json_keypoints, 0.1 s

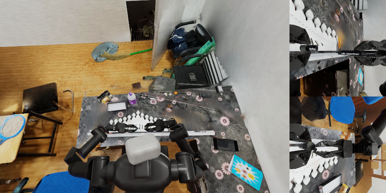R 287 -22 225, 1 84 -55, 100 -1 -1, 14. L 301 68 129, 0 -91 -41, -100 0 0, 15. Camera 78 -25 1401, 39 0 -92, -3 -100 -1
{"right": {"points": [286.5, -122.4, 291.1, 270.2, -21.9, 225.3, 304.6, -22.4, 225.0]}, "left": {"points": [300.9, 177.9, 178.4, 283.3, 68.5, 129.3, 318.0, 68.4, 129.3]}}

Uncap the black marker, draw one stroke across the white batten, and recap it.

{"right": {"points": [297.8, -81.5, 301.2, 287.4, 22.4, 241.2, 307.4, 22.5, 241.2]}, "left": {"points": [301.4, 182.1, 178.4, 291.1, 72.6, 129.3, 311.1, 72.6, 129.2]}}
